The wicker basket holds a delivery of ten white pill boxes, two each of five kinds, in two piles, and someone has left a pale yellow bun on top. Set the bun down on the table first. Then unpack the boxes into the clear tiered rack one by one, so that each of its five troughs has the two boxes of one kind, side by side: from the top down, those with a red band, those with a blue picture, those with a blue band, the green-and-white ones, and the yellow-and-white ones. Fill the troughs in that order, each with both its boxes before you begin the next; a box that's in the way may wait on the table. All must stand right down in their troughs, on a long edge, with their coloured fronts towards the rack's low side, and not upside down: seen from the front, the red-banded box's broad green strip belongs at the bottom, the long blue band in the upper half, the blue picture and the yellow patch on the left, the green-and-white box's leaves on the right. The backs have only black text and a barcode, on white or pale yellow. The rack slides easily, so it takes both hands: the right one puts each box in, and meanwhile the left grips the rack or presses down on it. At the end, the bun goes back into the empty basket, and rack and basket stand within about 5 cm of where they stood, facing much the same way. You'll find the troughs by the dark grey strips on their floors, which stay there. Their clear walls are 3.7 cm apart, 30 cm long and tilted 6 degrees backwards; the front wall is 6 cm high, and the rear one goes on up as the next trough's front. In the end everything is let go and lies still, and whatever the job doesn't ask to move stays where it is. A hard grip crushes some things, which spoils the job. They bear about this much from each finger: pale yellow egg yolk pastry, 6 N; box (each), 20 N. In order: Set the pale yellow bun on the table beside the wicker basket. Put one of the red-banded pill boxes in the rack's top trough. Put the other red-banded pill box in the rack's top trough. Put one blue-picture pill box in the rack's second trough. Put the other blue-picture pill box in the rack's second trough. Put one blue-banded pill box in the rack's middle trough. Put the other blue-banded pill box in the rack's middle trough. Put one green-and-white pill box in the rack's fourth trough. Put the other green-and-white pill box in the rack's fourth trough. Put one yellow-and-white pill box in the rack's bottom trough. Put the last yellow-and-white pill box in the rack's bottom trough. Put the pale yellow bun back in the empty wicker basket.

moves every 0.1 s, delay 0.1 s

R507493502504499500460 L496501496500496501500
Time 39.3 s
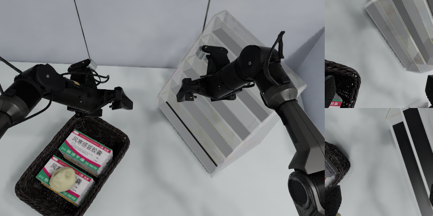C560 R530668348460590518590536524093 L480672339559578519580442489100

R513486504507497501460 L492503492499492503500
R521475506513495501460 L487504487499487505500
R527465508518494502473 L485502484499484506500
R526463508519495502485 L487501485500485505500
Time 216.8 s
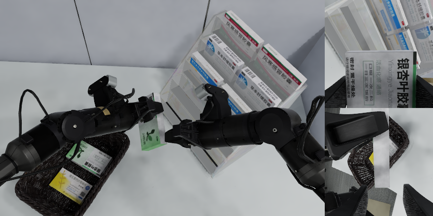C560 R513650311432571520573565520040 L503657330568556547566425495066

hold
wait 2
R495503503
R490507505
R483512507
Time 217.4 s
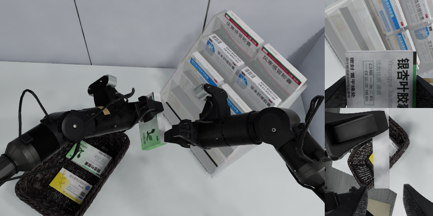C560 R511652312432571520573565521040 L503657331568556548566425494066

R480516508501499500500
R483515507
R487512505
R493506502
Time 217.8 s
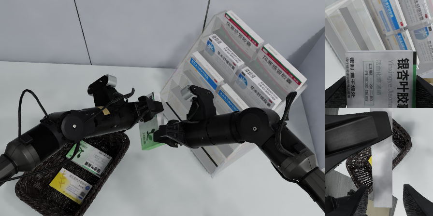C560 R506657314432571520574564522040 L503657330568556548566425494066

R497501501
R499499500500500500495
R499499500500500500495
R499499500500500500492
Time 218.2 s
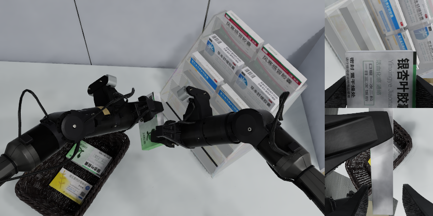C560 R506657314432571520573564522035 L503657330568556548566425494066

R500499500500500500492
R500498500500500500492
R500498500500500500492
R500499500500500500492
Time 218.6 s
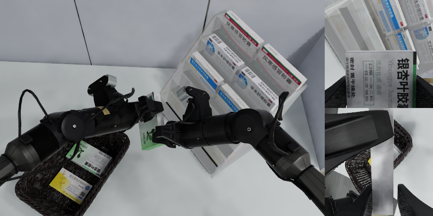C560 R505657314432571520573564522025 L503657330568556548566425494066

R500499500500500500492
R500499500500500500494
R501500501
hold
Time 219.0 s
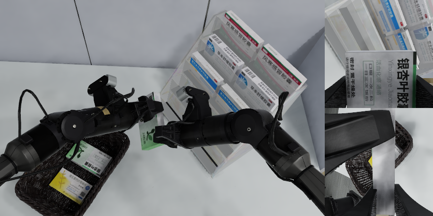C560 R505657314432571520573564522018 L503657330568556548566425494066

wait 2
L500500500500500501516
L500500500500500500516
L500500500500500500510
hold
